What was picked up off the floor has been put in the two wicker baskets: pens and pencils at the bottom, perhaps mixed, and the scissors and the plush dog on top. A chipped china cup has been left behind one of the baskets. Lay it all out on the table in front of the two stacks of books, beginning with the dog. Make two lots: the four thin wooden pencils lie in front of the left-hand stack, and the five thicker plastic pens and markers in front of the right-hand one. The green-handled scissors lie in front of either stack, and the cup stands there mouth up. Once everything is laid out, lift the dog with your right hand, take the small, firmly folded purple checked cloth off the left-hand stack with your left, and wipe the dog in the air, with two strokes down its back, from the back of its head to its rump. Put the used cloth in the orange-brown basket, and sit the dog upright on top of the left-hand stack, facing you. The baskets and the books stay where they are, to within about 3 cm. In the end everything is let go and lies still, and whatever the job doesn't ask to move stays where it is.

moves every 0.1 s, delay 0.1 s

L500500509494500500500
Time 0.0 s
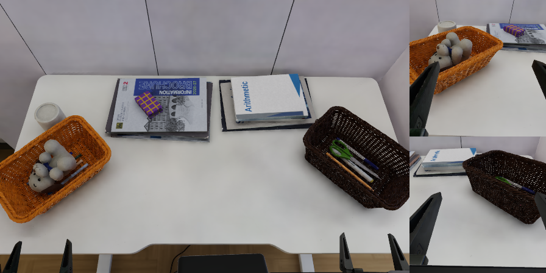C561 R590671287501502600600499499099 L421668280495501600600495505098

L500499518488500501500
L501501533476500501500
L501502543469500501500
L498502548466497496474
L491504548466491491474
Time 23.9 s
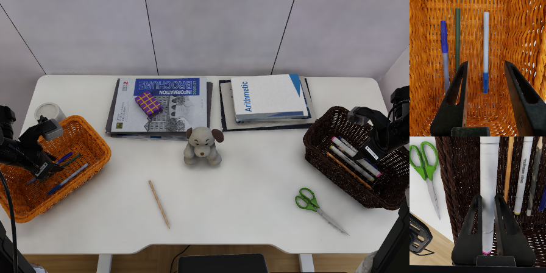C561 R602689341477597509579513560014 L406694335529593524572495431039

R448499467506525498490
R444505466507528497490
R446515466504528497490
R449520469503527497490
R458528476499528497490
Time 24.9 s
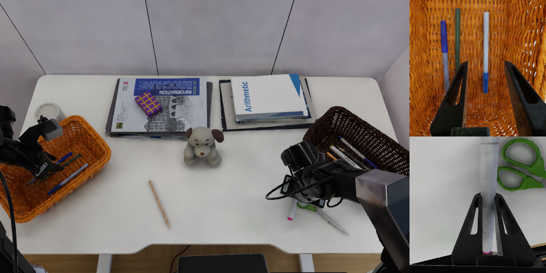C561 R564709320507598520593501462014 L406694335529593524572495431039

R498528496498503499490
R500519497
R501509497
R501503498
hold
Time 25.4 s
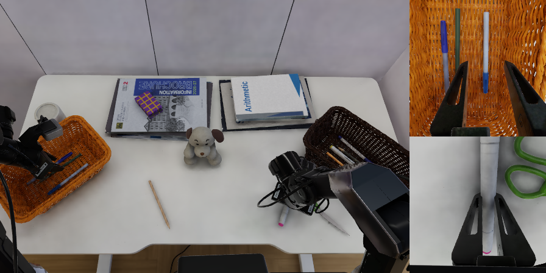C561 R564717319509598519591500460014 L406694335529593524572495431039

hold
R500501499500500500514 L499509499498500500487
R500500499500500500511 L498519497497501501487
R501489499500500500508 L497534495495501501491
R501477500 L498545492493500502500
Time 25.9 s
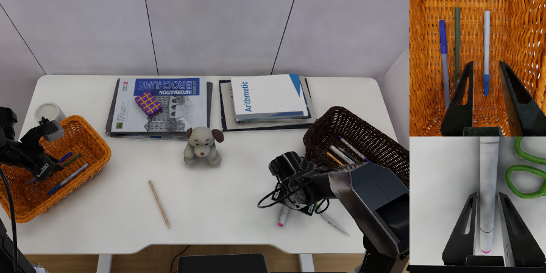C561 R564716317510598517591498460024 L405702335528594520571494430027

R512465508501489501500 L499541493494500501500
R523459516503479502500 L501531495497500500500
R538458521504475502500 L501520498
R545457523505472501500 L502516498
R550458526507472500500 L502510499499501500474
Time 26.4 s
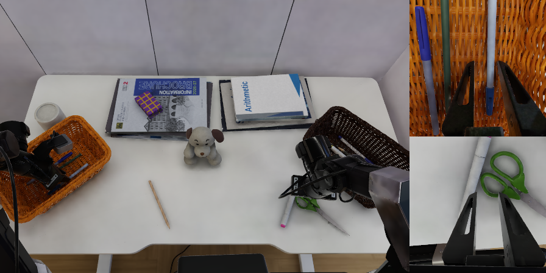C561 R575700324500598521600500501024 L405713334528594518572492431027

R552458527508472499500 L502507499499501500473
R555470529508472501500 L501503499500500500486
R557481531507471503500 L501501500500500501492
R556500530505475504500 L500489500500500501492
R552510529504479504500 L499477501500500500492
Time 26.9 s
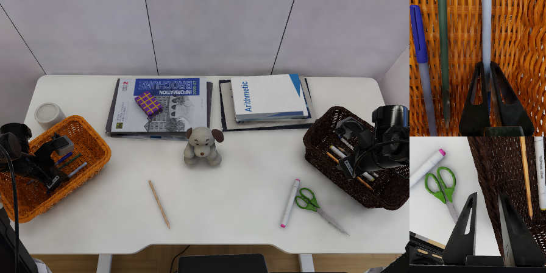C561 R598687338482594528583499556024 L405714333529595516572490431009

R539512520501486504500 L498457503501500501492
R528510514501491503500 L497442505503500503492
R514504507501496501500 L498449505504501503492
R507500503 L499462504504501503492
R502498501 L500482502
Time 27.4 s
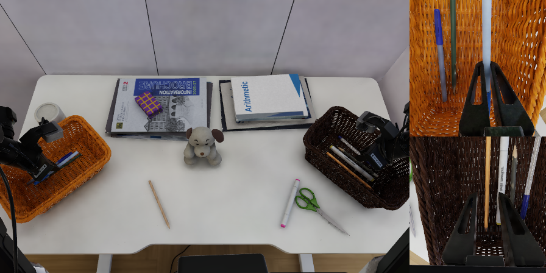C561 R609692345474593526572501569024 L404693334526595518572493431009

R501499501 L501494501
R501499500
hold
hold
hold
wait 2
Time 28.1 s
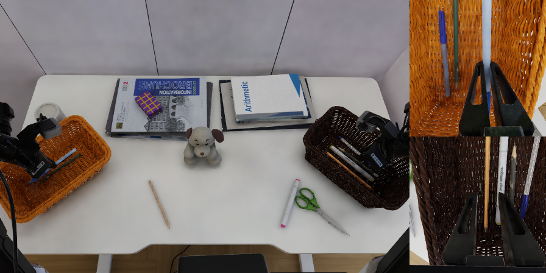C561 R609691345474593526572501569024 L405692334526595518571494430009

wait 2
L511499498501499500492
L522498496
L544498491501498500492
L557499488501497500492
L569501484501498501492
L571503484501498501492
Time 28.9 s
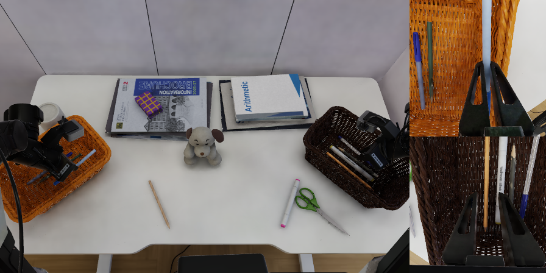C561 R609691345474593526572501569024 L425692331523595522577496437009

L573507485501499501492
L571509485501498502492
L572512485500498503492
L572513486500498502492
L572516487500498502492
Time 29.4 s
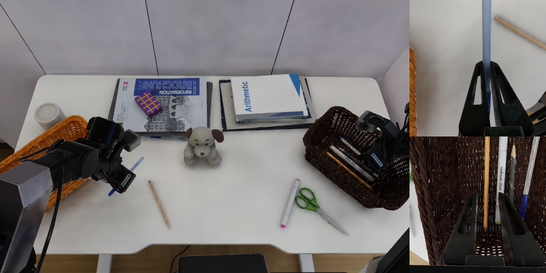C561 R609691345474593526572501569024 L459695326518595524583499444009

L572518488499497503492
L573517488499497502492
L572518488499497502492
L571517488500497502492
L572517488500497501492
